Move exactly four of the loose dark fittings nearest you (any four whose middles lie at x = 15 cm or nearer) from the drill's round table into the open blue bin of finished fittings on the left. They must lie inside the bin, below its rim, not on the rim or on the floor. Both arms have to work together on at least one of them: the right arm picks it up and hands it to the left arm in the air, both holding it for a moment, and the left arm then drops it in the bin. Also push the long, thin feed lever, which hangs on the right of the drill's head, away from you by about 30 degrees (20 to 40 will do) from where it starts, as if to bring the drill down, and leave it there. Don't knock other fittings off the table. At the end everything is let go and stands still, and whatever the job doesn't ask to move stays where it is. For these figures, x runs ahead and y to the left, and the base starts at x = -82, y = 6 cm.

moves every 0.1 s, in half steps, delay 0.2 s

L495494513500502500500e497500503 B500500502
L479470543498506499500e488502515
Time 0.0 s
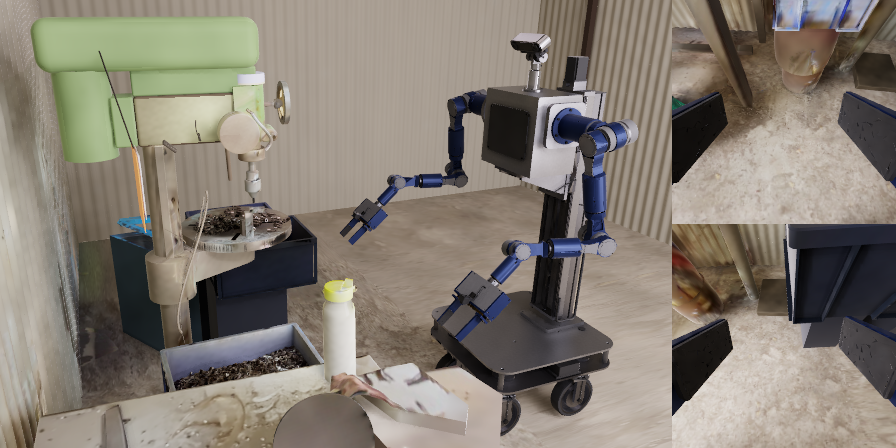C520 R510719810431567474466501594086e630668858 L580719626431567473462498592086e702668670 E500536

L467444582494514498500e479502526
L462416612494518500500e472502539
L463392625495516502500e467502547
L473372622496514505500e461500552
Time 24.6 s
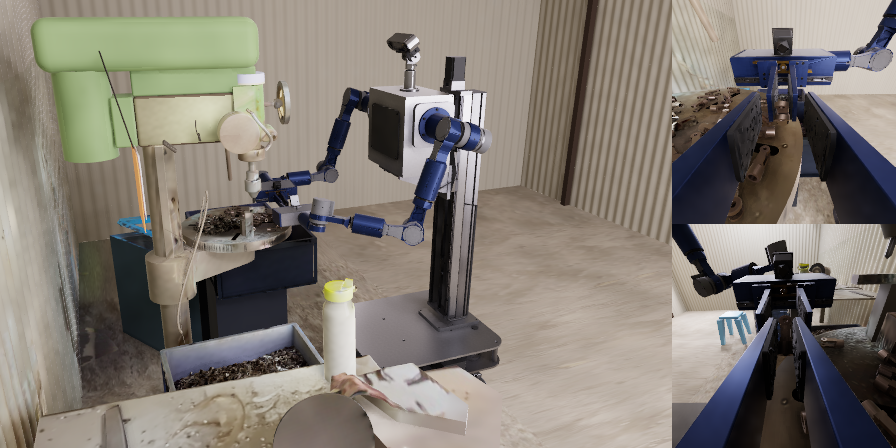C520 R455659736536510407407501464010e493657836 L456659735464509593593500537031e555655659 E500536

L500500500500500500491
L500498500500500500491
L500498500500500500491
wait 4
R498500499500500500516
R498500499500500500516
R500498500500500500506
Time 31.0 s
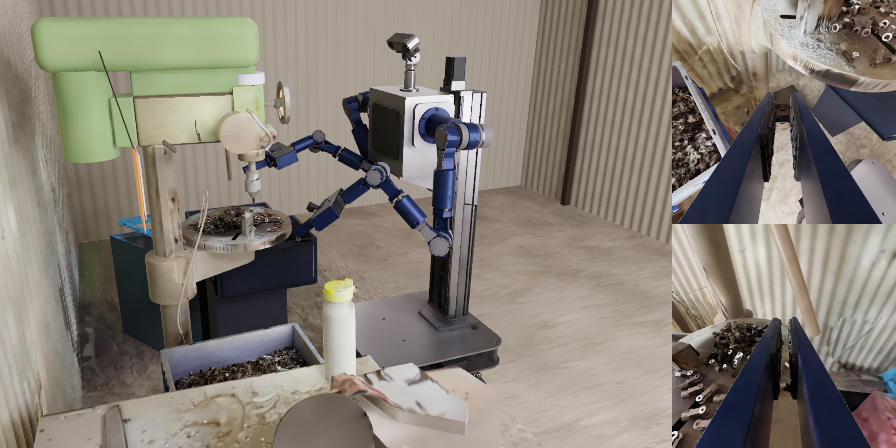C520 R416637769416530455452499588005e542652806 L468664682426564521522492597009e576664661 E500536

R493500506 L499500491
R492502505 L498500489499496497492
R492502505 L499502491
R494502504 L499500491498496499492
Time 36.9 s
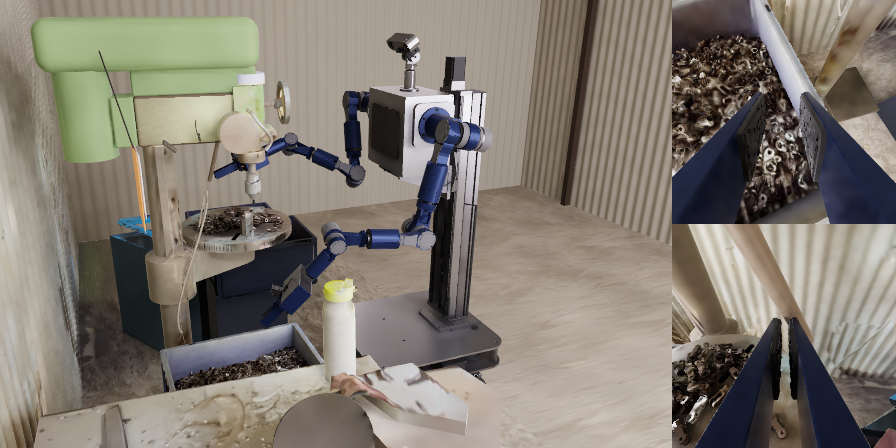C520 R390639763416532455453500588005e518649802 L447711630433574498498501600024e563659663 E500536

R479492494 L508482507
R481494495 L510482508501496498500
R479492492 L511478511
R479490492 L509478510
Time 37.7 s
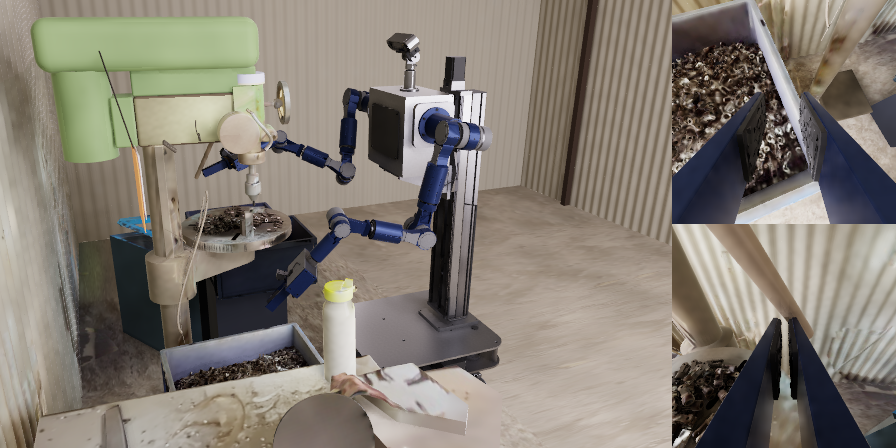C520 R382636760417532455453500588005e510646801 L450703635434575497496500600024e564661668 E500536

R491494496 L511478511500496500500
R493494497 L511478511
R494496500 L509482510
R503494503 L510482508500496500500
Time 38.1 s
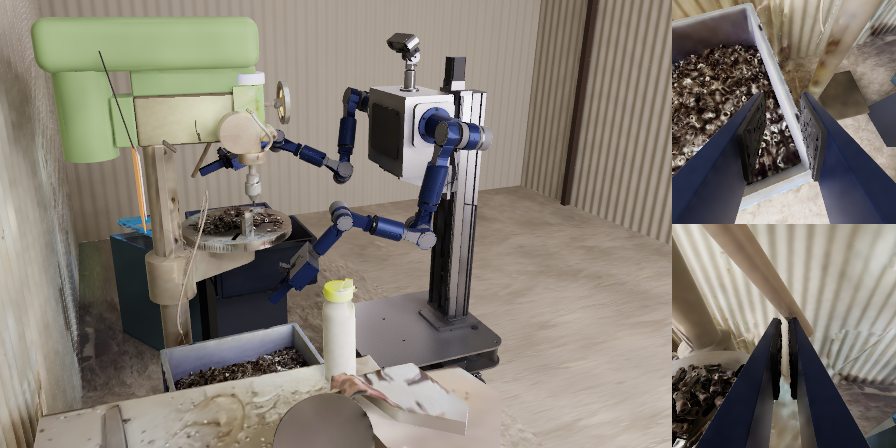C520 R379636759416532455452499588005e507646801 L452698638434575496495500600024e565662671 E500536

R512492507 L511480511
R514492508 L513478511500496500500
R514492509 L513478511
R512494507 L510484508500496500500
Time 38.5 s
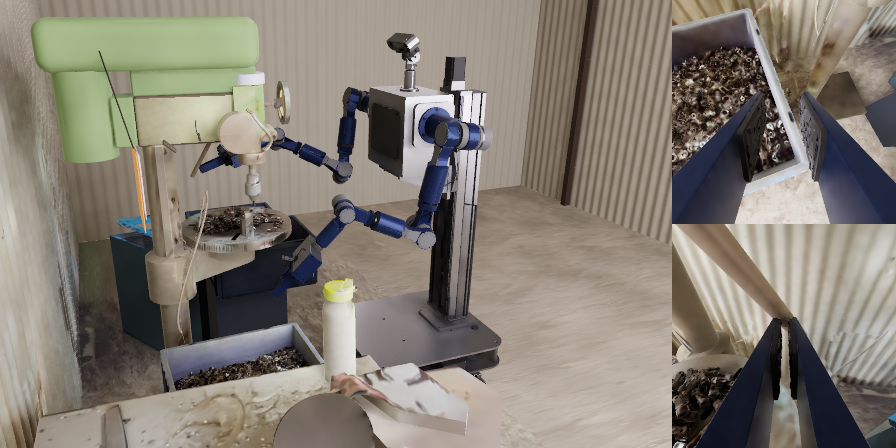C520 R379633761416531456453499588005e507645801 L454694641434575495494500600024e565662674 E500536

R512492507 L510484508
R512490509 L511480511501496498500
R511490511 L513478511
R511490511 L511478511500496500500
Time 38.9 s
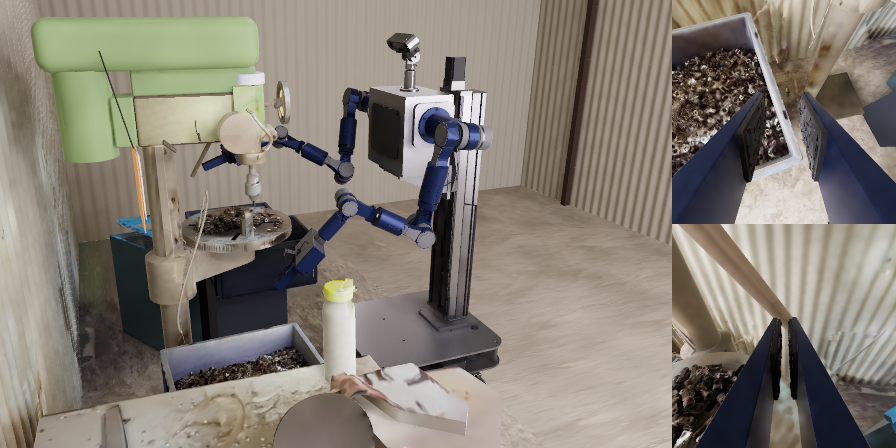C520 R382632763416531456453499588004e508646801 L456690644434575495493500600024e566663676 E500536

R510492508 L510482508
R510490508 L511482511
R511488511 L513480511500494500500
R511488511 L513478511
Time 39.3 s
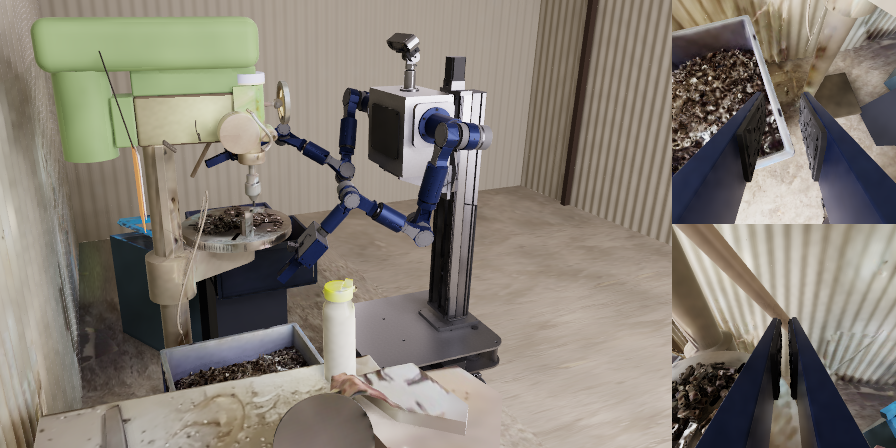C520 R384629765416531455453499588004e509646801 L458685647434575494491500600024e565663679 E500536

R511488511 L513480511
R510492508 L510484508
R510492508 L510484508
R509488510 L511480511500494500500
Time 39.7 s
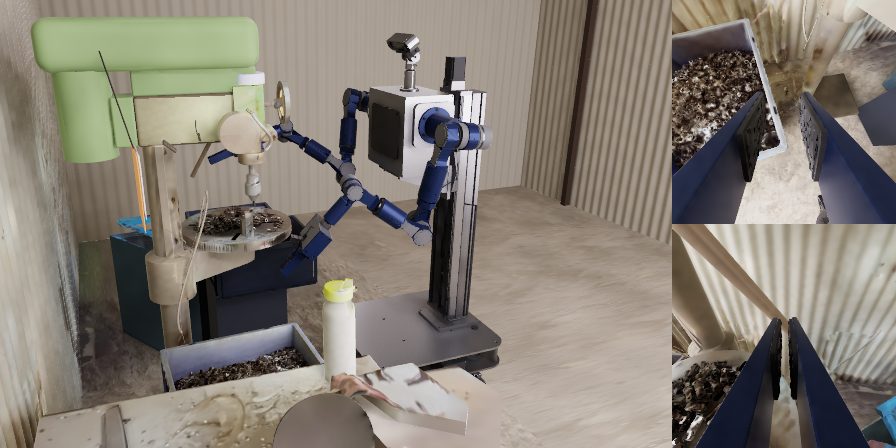C520 R387626767416531455453499588004e510646800 L460681650434575493490501599024e565663682 E500536

R509488510 L513478511
R509488510 L513480511
R507488509 L512484509
R507490509 L512484509501496498500
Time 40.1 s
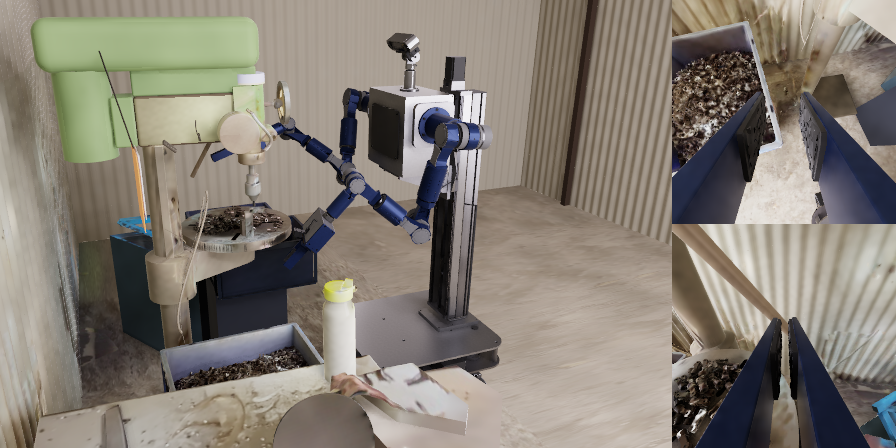C520 R389625769416531456453499588004e510646800 L462677654435575492489501599024e564662684 E500536

R510490508 L512482509
R508490507 L510482508
R505490508 L508486507502496501500
R506492507 L508486507
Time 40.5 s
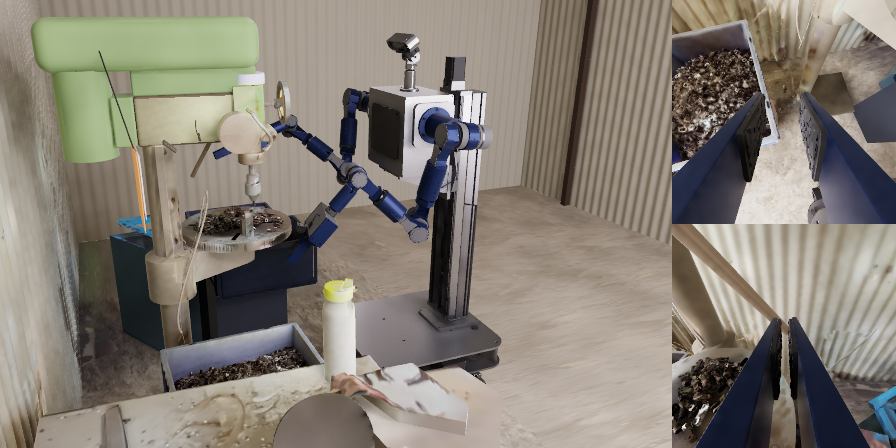C520 R391623771416531456453499588004e510646800 L465674657436576492488501599024e563662687 E500536

R506492507 L509488505
R504494506 L507492503
R503494503 L506492502500496500500
R505496504 L507490503
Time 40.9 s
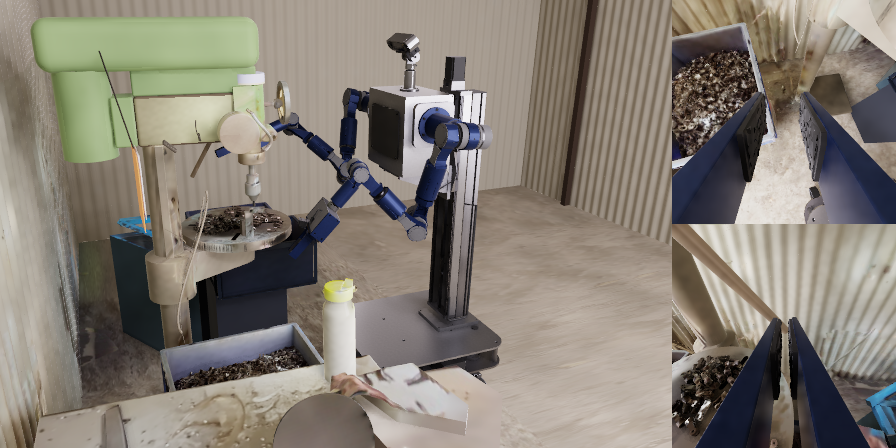C520 R392622773416532456453499588004e510646800 L466672659435576492488500599024e562661688 E500536

R505496504 L508492501
R503494503 L506492500
R503494503 L506492502
R503496503 L506494500
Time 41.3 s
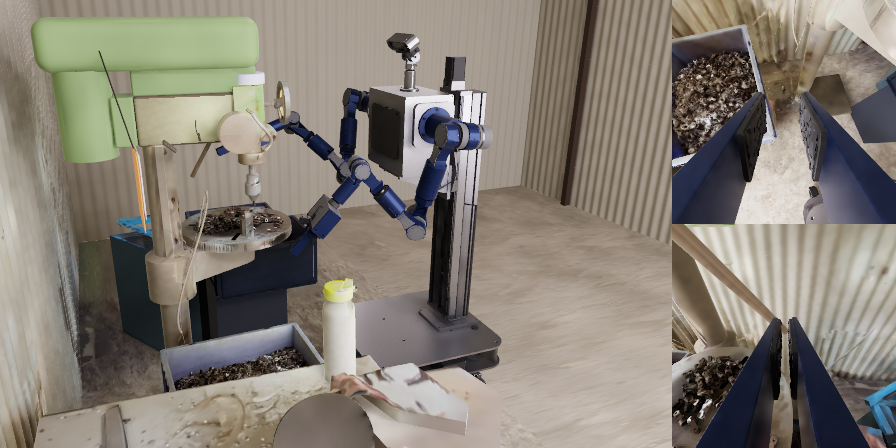C520 R393621773416531456453499588004e509646800 L467670660435576491487501599024e562661689 E500536

R503496503 L506494500
R503496503 L506492502500494500500
R503496503 L506492502
R502496505 L506492500
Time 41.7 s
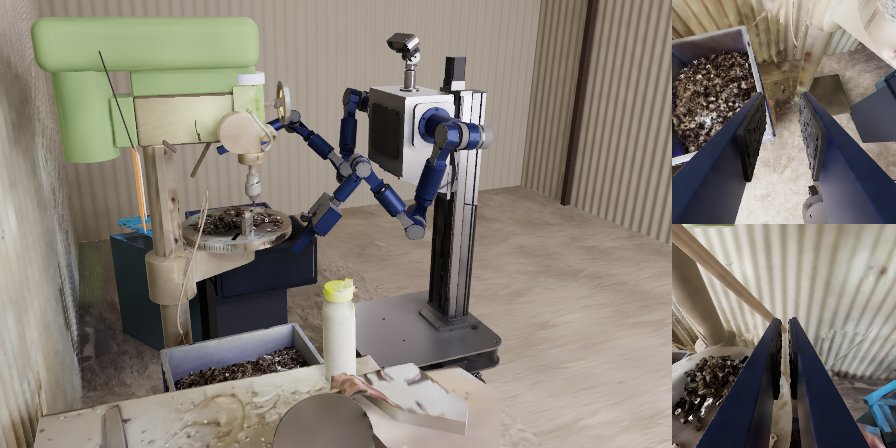C520 R393620774416532456453499588004e509646800 L467668661435576491487501599024e562661690 E500536

R503496503 L506492500
R503496503 L506494502
R503494503 L506494500
R501496503 L505494498
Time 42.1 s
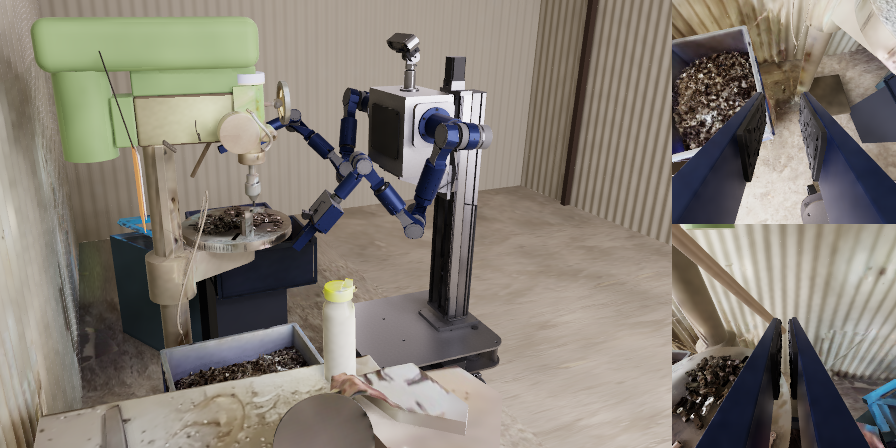C520 R394619775416531456453499588004e509645800 L468667662436576490486501599024e561661691 E500536

L501498496
L501500496
L503500497
L502500494
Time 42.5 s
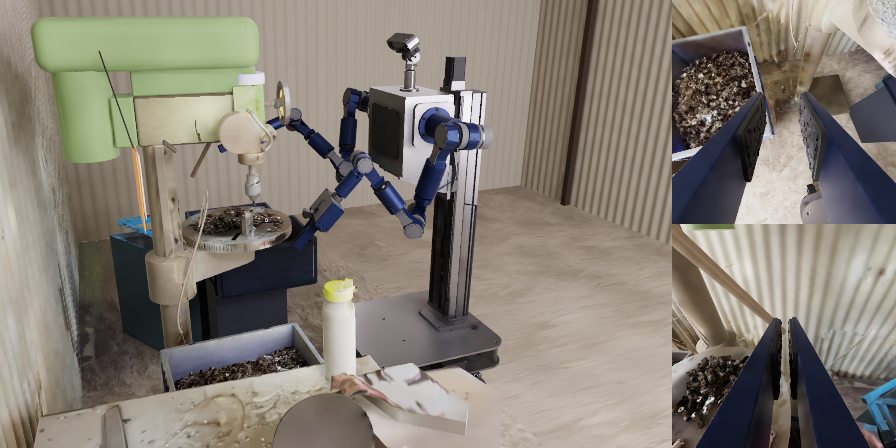C520 R394618775416532456453500588004e509645800 L469666663436576490486501599024e561661691 E500536

L502498494
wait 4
L495500509e497498501
L481498533504500500500e489496500
L465496564508502497500e479490499
L454492587508502497500e468484499
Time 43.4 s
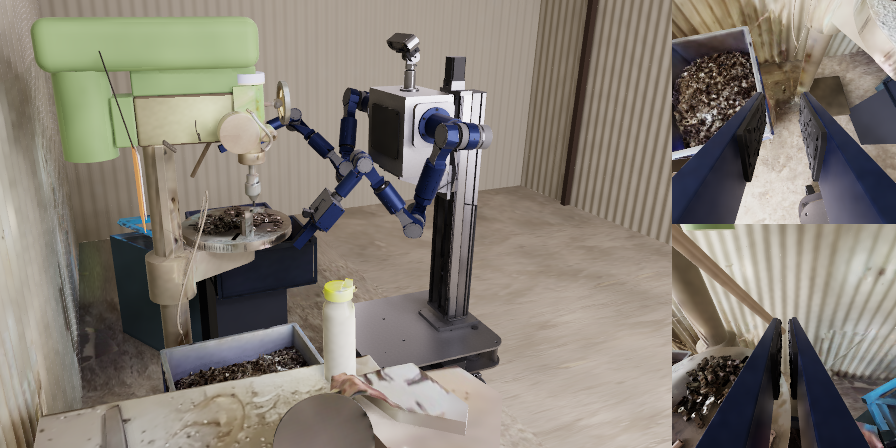C520 R394618775416532456453500588004e509645800 L468666664436576490484500599024e560660692 E500536

L449490605506500496500e465482502
L452490614e461478502
L458488617501498498500e459476501
L469490610498496499500e458472503
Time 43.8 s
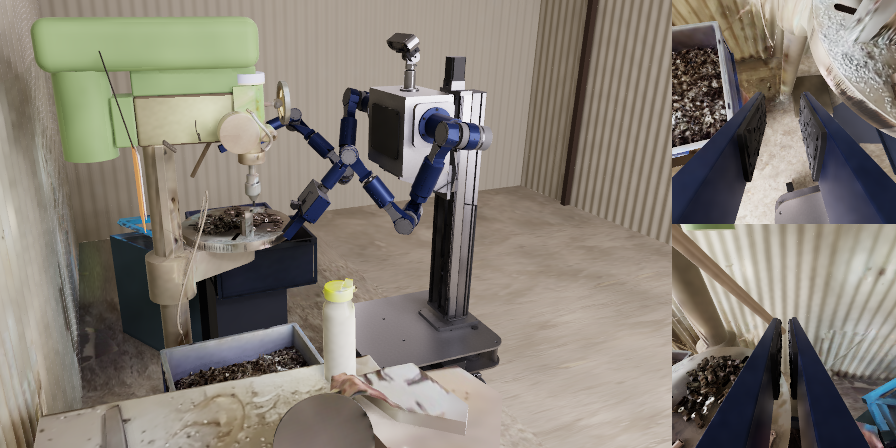C520 R394618775416532456453500588004e509645799 L458665685438579494484494599024e554657692 E500536

L476492596494494500500e462472505
L482494581491494501500e464472505
L487492561492494503500e471478504
L491494541494494504500e480484503
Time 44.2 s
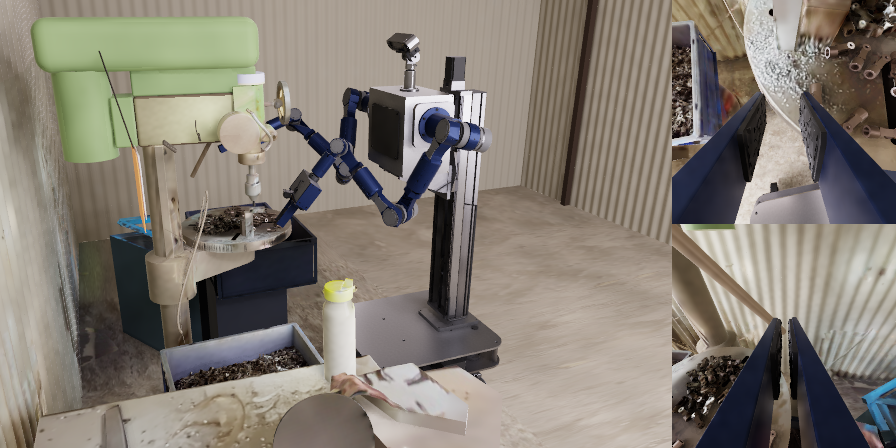C520 R394618775416532456453500588004e509645799 L452664706439579491480496598024e546652692 E500536

L496498522494496504500e489490502
L499498508e496496500
hold
hold
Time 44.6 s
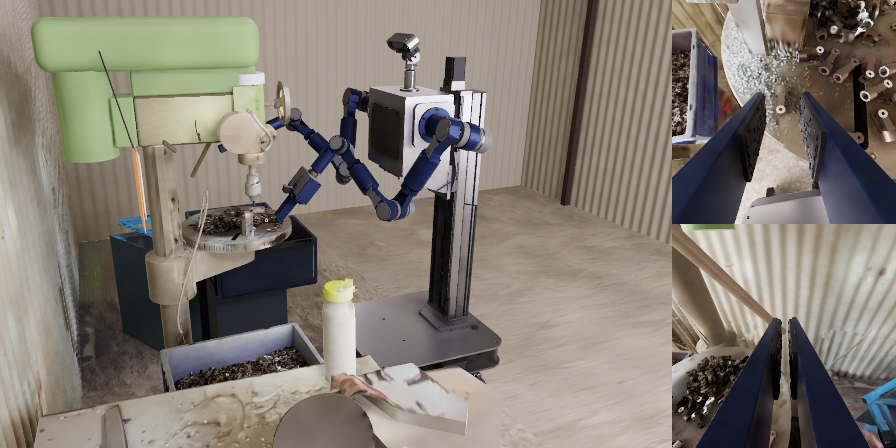C520 R394618775416532456453500588004e509645799 L451663716438577485476500597024e542649693 E500536

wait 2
L488514493501504498500
L476528489501508498500
L480530490
L485528494e518512515
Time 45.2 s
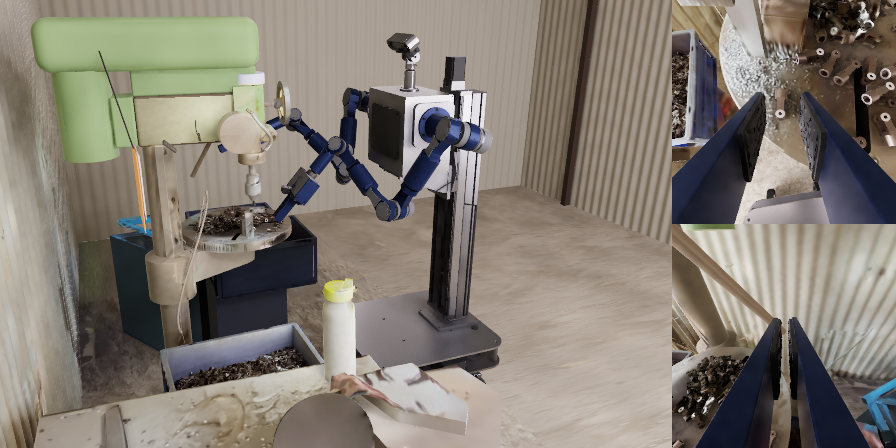C520 R394618775416532456453500588004e509645799 L449665715438577486478500597024e542649693 E500536

L493522497e520512525
L501518503
L502512501
L500508500
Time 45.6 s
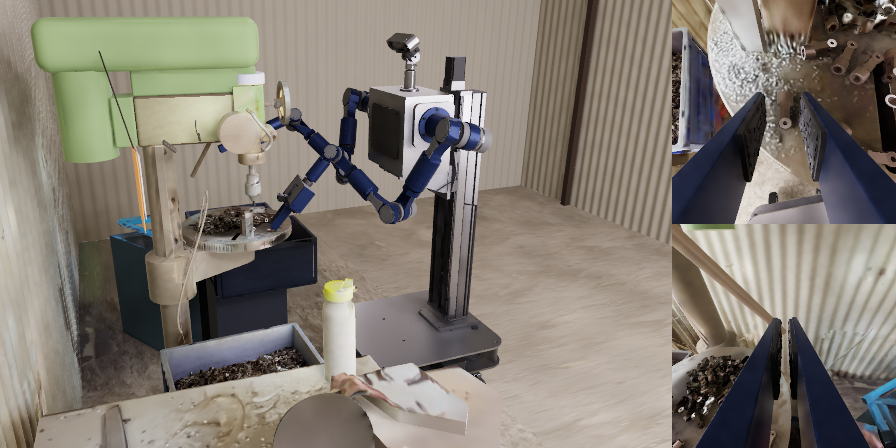C520 R394618775416532456453500588004e509645799 L446670714438577487479500598024e544651693 E500536

L500502500500500500476e507502515
L500500500500500500476e507502515
L499500502500500500492
L500500500500500500492
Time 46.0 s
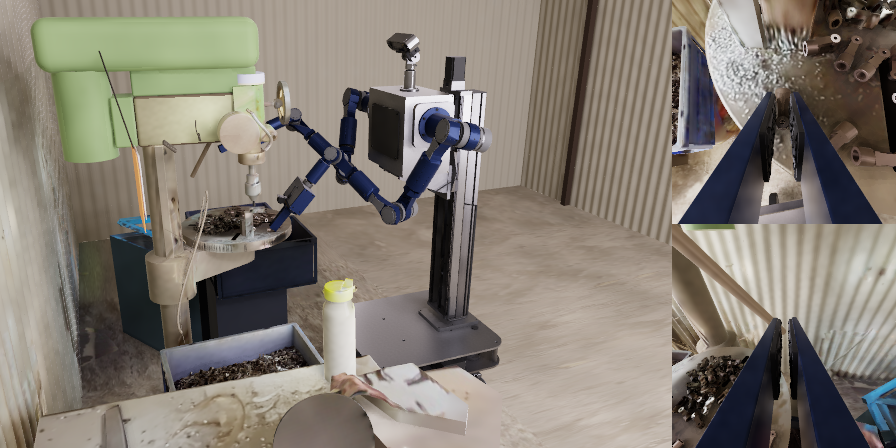C520 R394618775416531456453500588004e509645799 L446671714438577486479500598009e545651694 E500536

L500500500500500500492
L500488500
L500478500
L500458500
L500436500
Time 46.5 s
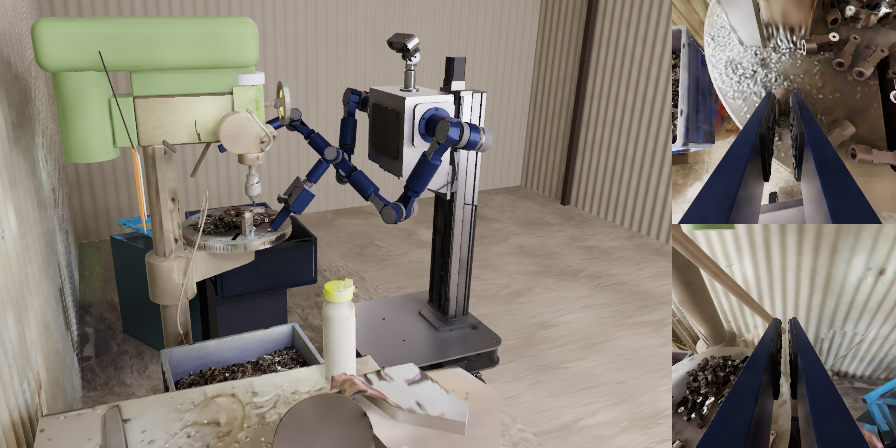C520 R394618775416531456453500588004e509645799 L446671714438577486479500598009e545651696 E500536

L499460502e489484524
L500492500e502498516
L500500500
hold
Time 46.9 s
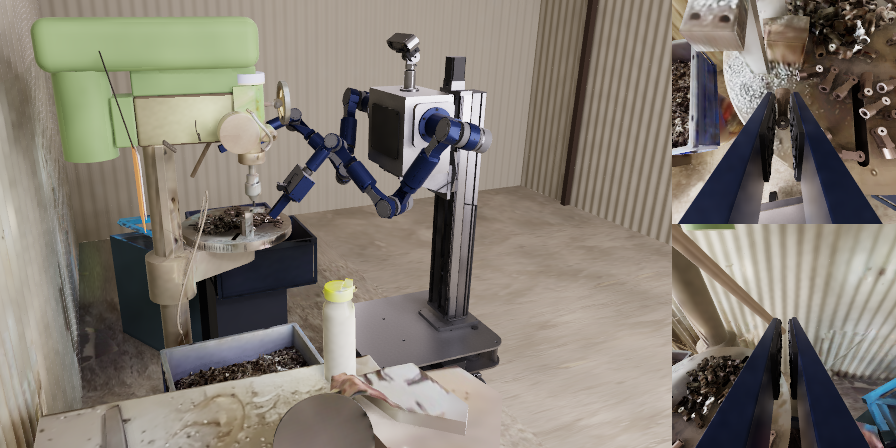C520 R394618775416532456453500588004e509645799 L446661714437577487479500598009e542647698 E500536

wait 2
L509500478
L519498456
L517508444
L513520438501502496492
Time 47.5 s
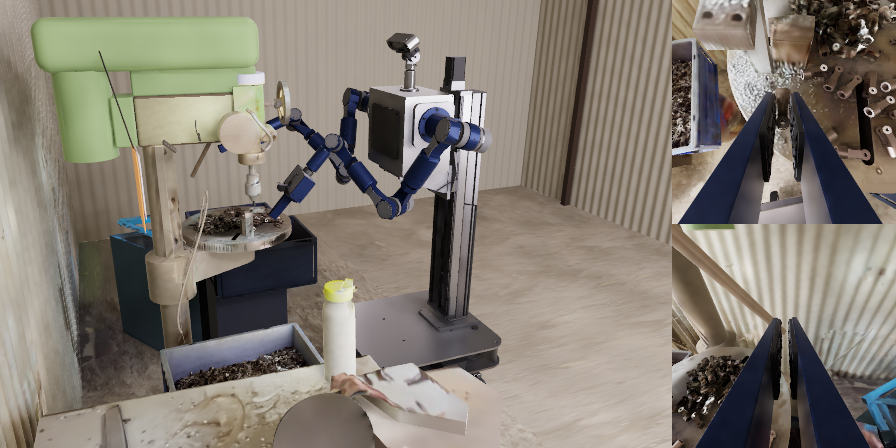C520 R394618775416531456453500588004e509645800 L447660711437577487479500598009e543649697 E500536

L513522437
L510526440501502498492
L508532441500502496492
L505532442
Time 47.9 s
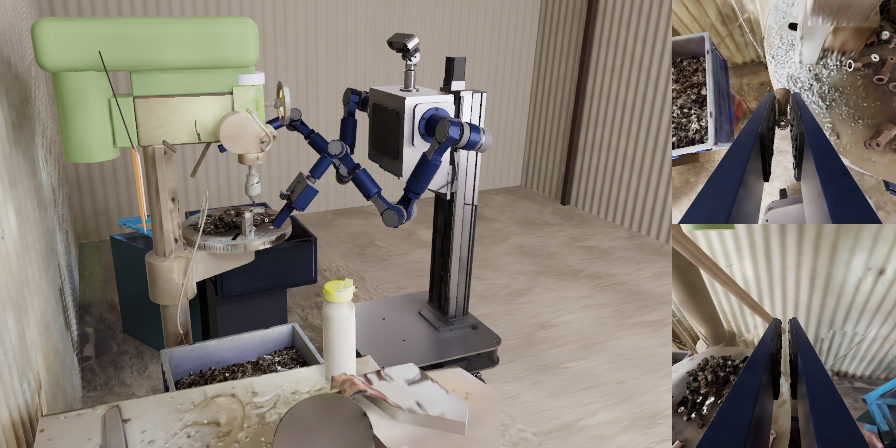C520 R394618775416531456453500588004e509645800 L450664697438578487480500598009e546653689 E500536

L502532443501502496492
L503536441
L502536443501502496492
L502538445
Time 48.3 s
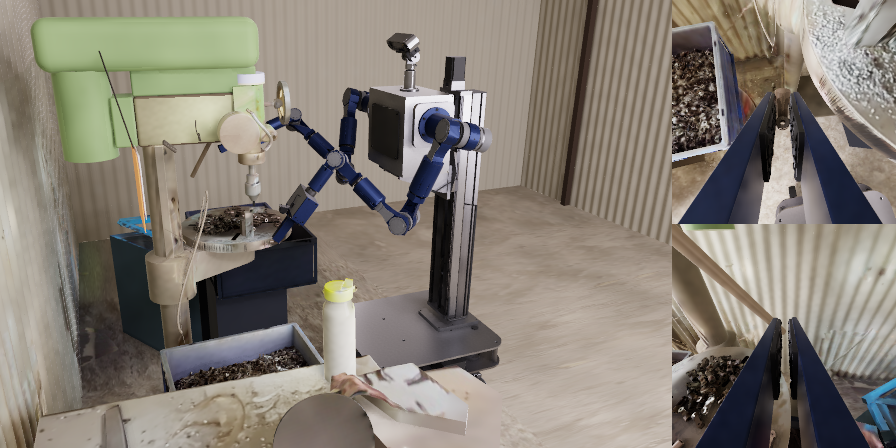C520 R394618775416531456453500588004e509645800 L451672685441580489482501598009e550656681 E500536

L499540446500502496492
L501540447
L499540446501502496492
L497542445502502494492
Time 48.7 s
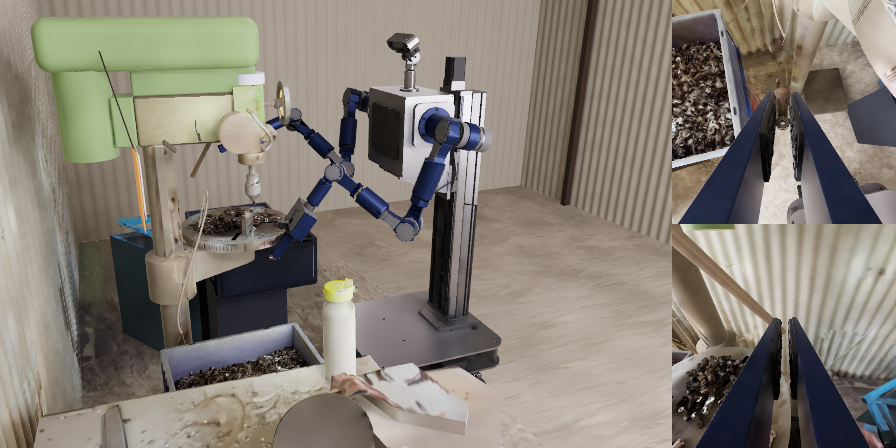C520 R394618775416531456453500588004e509645800 L451680673443581490483501599009e554657674 E500536

L498542448
L498542450501502496492
L498544450500504496492
L499544452500502496492
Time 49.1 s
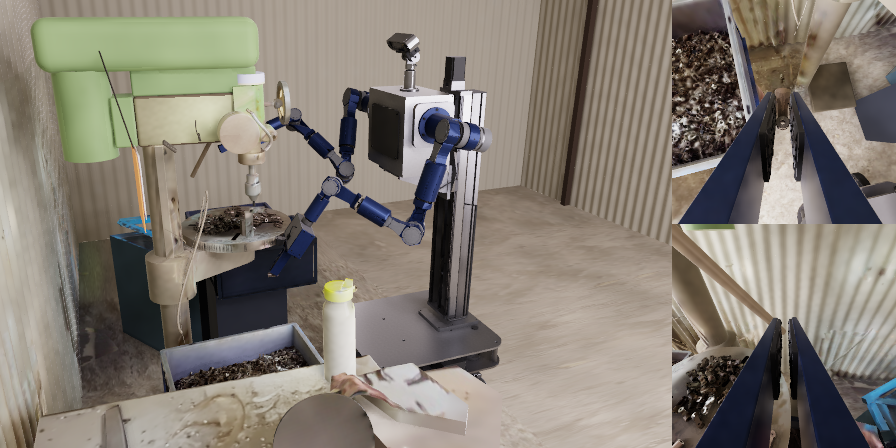C520 R394618775416531456453500588004e509645800 L451690661446583492485500599009e557658667 E500536

L497544452501502496492
L497546452
L497544452501502496492
L496548454
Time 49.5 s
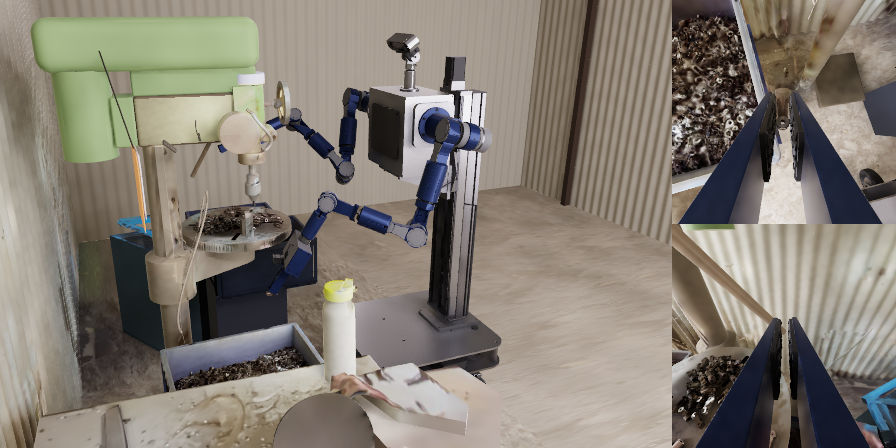C520 R394618775416531456453500588004e509645800 L451699652448585493487500599009e558657662 E500536

L494548453501500498492
L496546456499502497492
L495548457
L494552459
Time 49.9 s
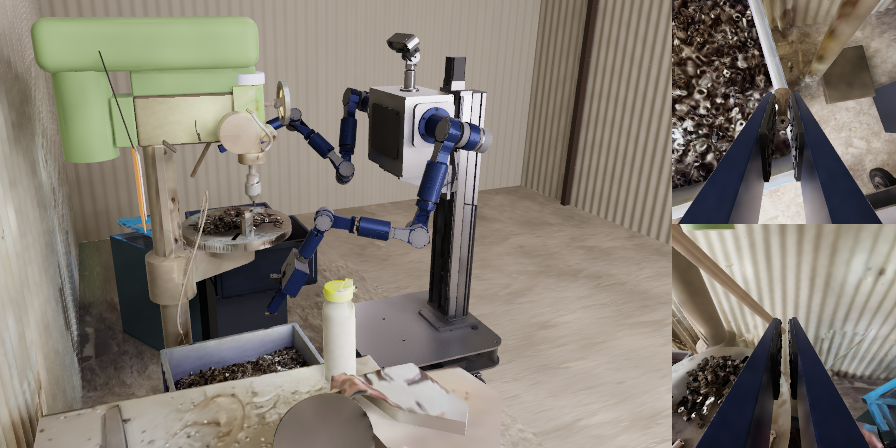C520 R394618775416531456453500588004e509645800 L450711641450587494489500599009e559656656 E500536

L496552460
L496548466
L497544475
L496538481
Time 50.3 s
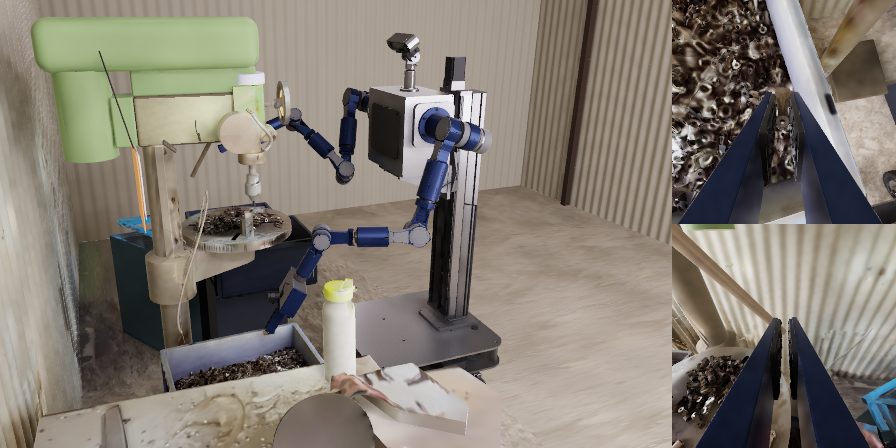C520 R394618775416531456453500588004e509645800 L449721633451587494490501599009e558654653 E500536

L496530483
L497524486
L498512493
L499510497
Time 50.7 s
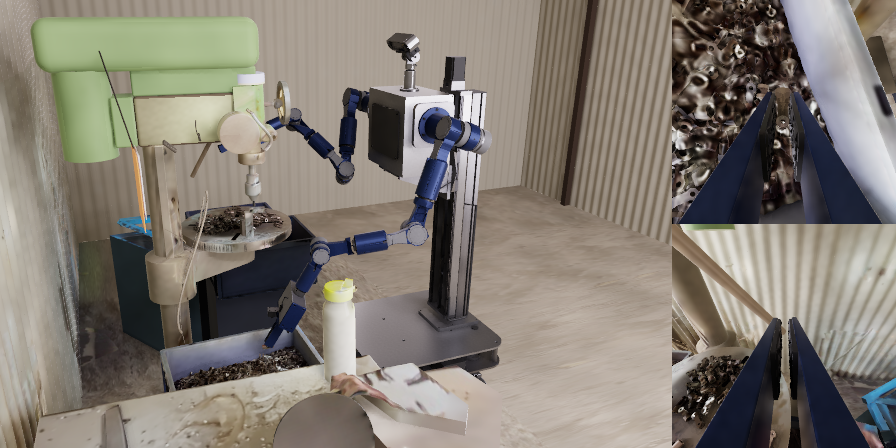C520 R394618775416531456453500588004e509645800 L449730628451587494489501599009e556652652 E500536

L499514497
L499512497
L500510500
L498508499
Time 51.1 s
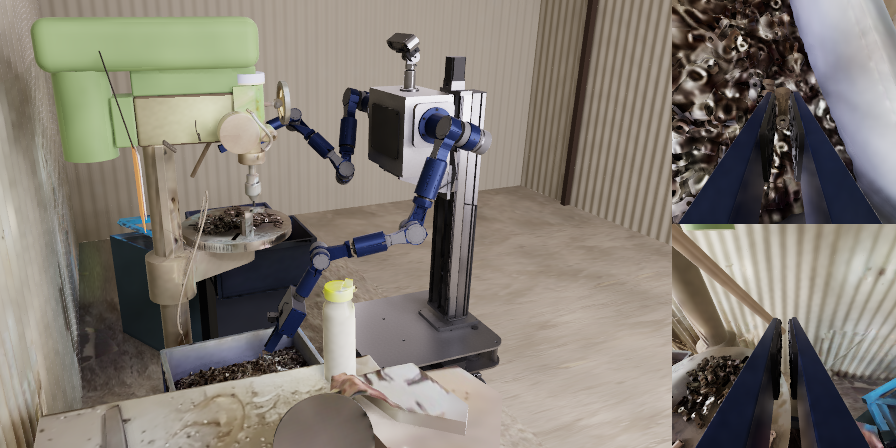C520 R394618775416531456453500588004e509645800 L449734626451587494489501599009e555651651 E500536

L498508499
L499508497
L499508497
L500504500
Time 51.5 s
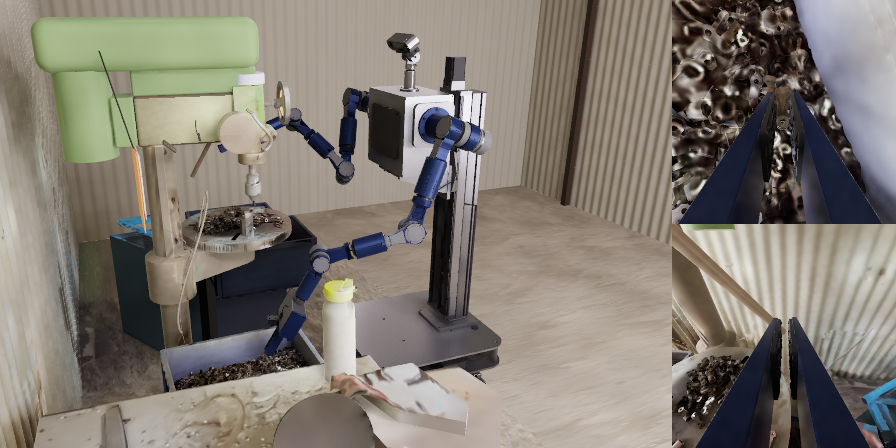C520 R394618775416531456453500588004e509645800 L449736626451587494489501599009e554651651 E500536

hold
hold
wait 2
L498496499501500498516
L500494500501500498516
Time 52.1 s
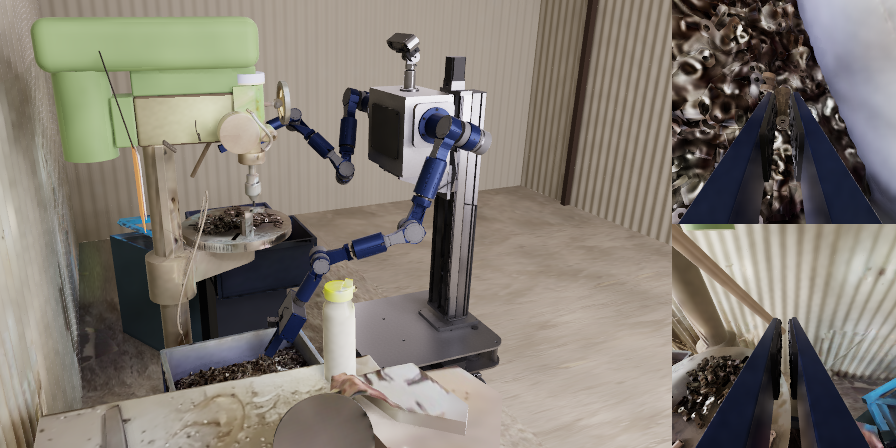C520 R394618775416531456453500588004e509645800 L449737625451587494489501599009e554651651 E500536

L500466504500500500505
L503440510
L509420527
L515406540
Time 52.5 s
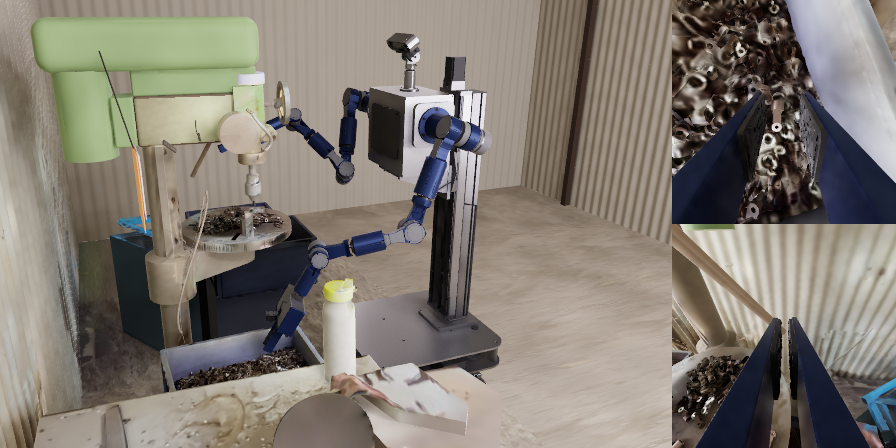C520 R394618775416531456453500588004e509645800 L448732627451587495489500599024e554651651 E500536

L518408554500504500500
L520412561501506503500
L519418567501508503500
L517420573501512503500
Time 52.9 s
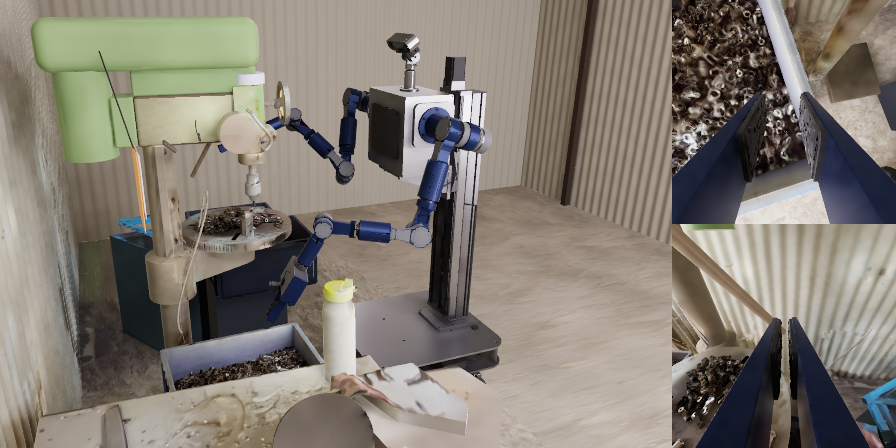C520 R394618775416531456453500588004e509645800 L451710636450586496491500600024e559654652 E500536

L515424578500514504500
L512426582500514504500
L512432588502514505500
L511432590502514507500
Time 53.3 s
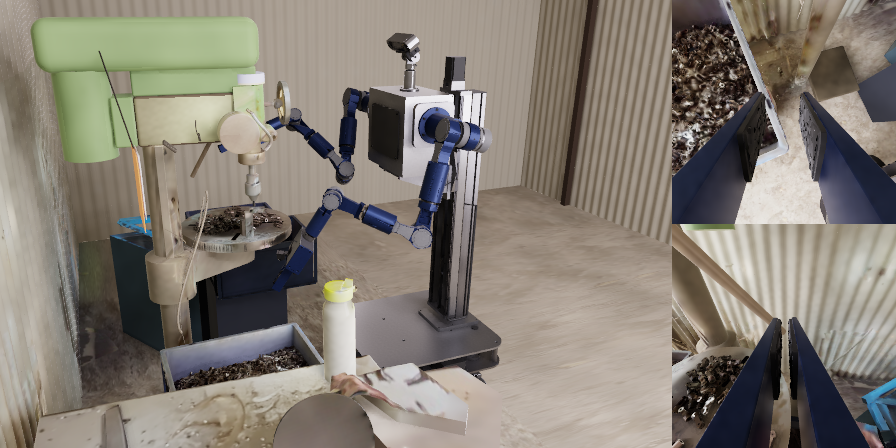C520 R394618775416531456453500588004e509645800 L454695650448585500499500600024e561656654 E500536

L508436593500516504500
L507442595500516504500
L504454581500512504500
L500466566500510504500
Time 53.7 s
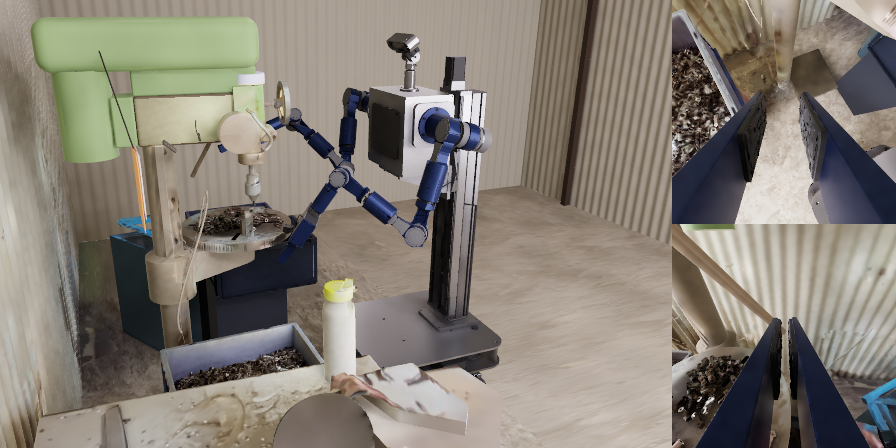C520 R394618775416531456453500588004e509645800 L457681670446584507511499599024e558657659 E500536

L499470559500510504500
L498472561501510503500
L497474563501510503500
L497474563501508503500
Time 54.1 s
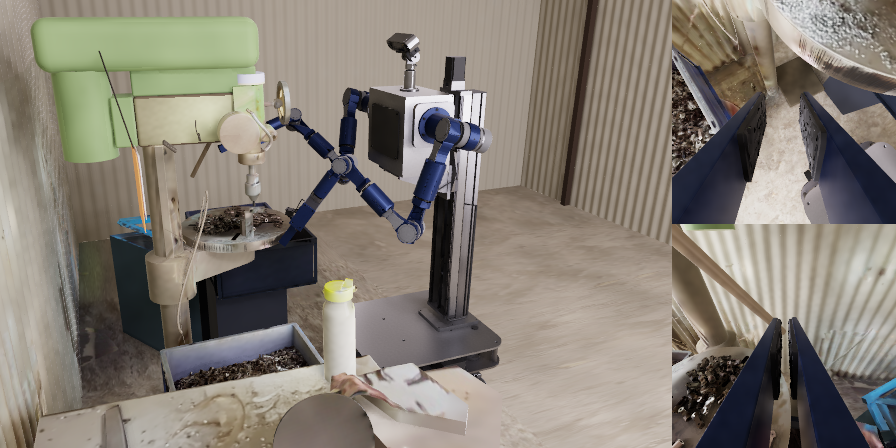C520 R394618775416531456453500588004e509645800 L457672688444582513521499598024e553656665 E500536

L495476564501508503500
L494480566500510504500
L495480564500508504500
L492484566501508503500
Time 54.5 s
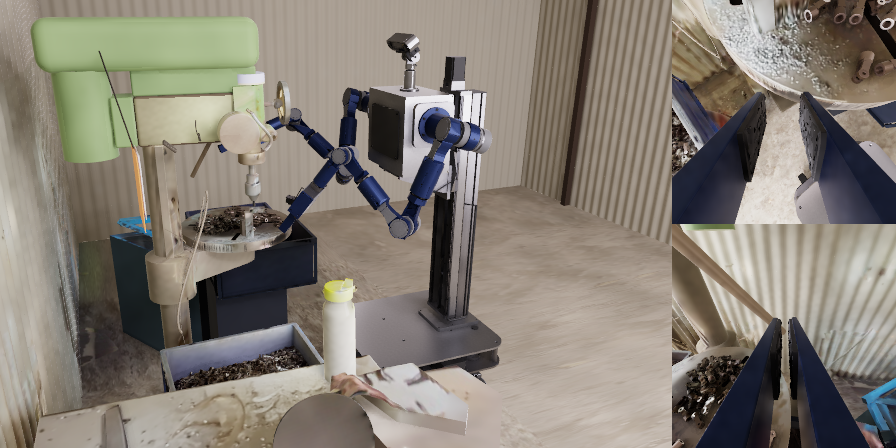C520 R394618775416531456453500588004e509645800 L456667700443580517527499596024e549654670 E500536

L490486567501508503500
L488486564501508503500
L487490563501508503500
L486492565501506503500
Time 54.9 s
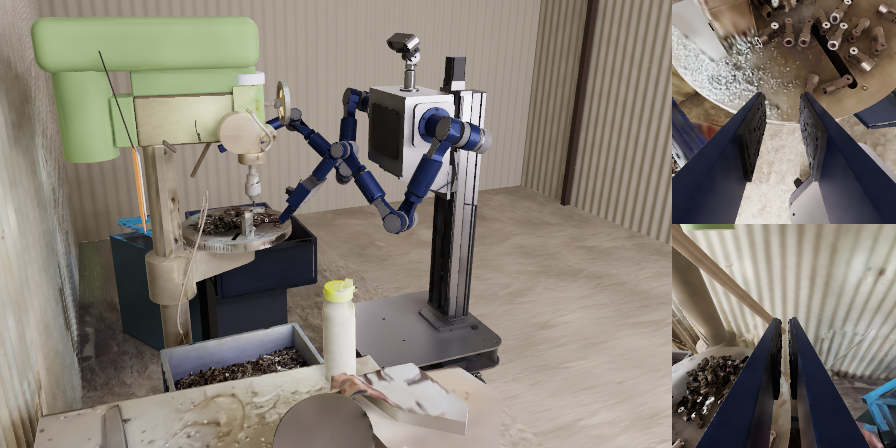C520 R394618775416531456453500588004e509645800 L455663716442579521534499594024e545652678 E500536

L486492565499506502500
L484496565499506502500
L483498562
L484500554
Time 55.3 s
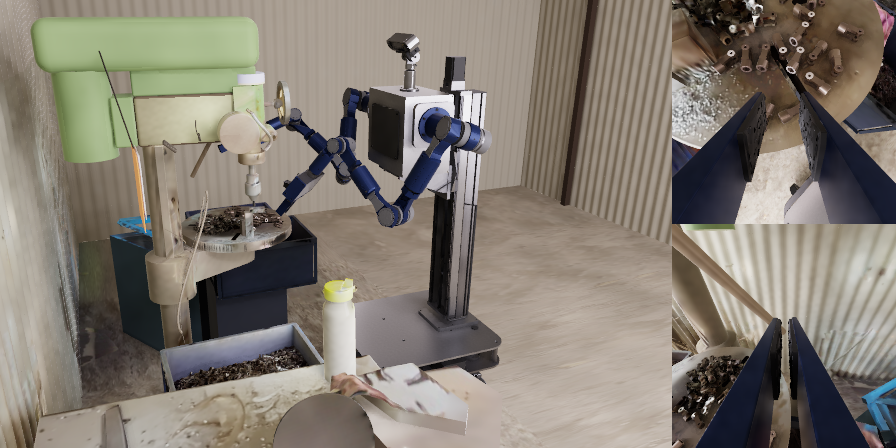C520 R394618775416531456453500588004e509645799 L451662730442578524538500592024e542649684 E500536

L488498536
L490500531e503496537
L491502529e506498541
L493502525
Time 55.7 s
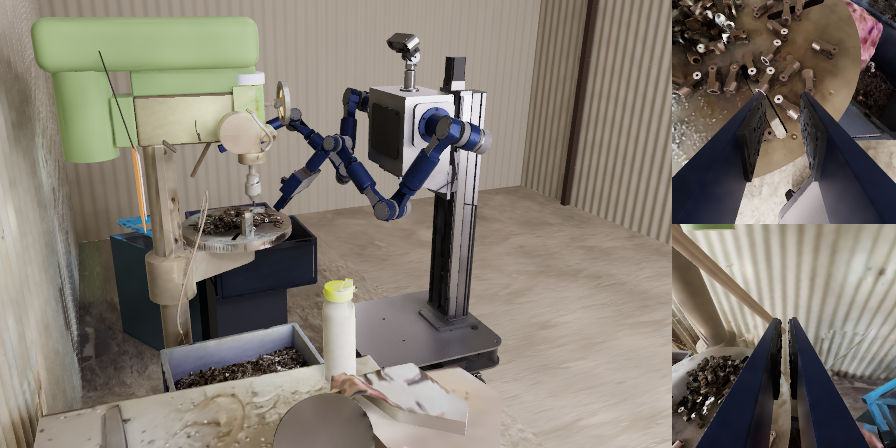C520 R394618775416531456453500588004e509645799 L448662740442577525539500592024e539647690 E500536

L493500519
L494500515
L495500513e508500524
L496500509e510500525
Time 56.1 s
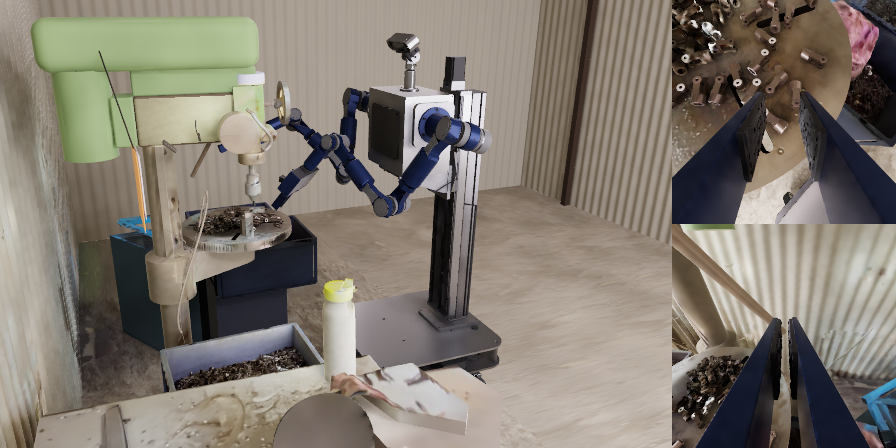C520 R394618775416531456453500588004e509645799 L447662745442578525539500592024e540646696 E500536

L498502510
L496502509
L496500509
L497500507
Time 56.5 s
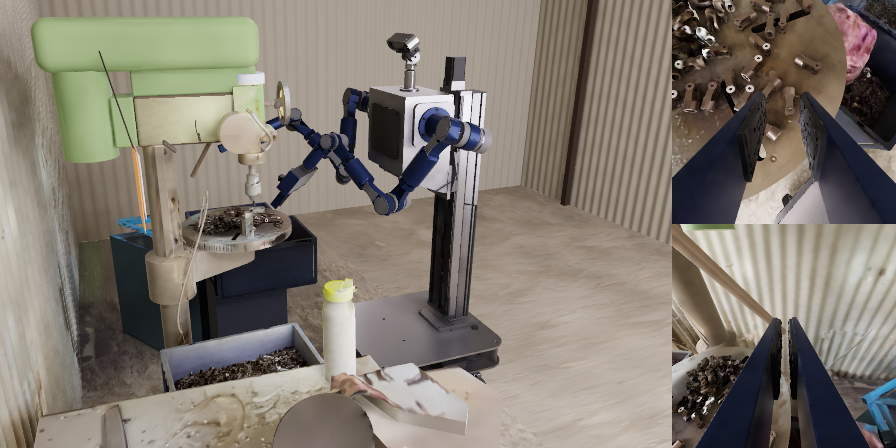C520 R394618775416531456453500588004e509645799 L446662747442577525539500592024e540645700 E500536

L499500504e510502519
Le510502519
hold
hold
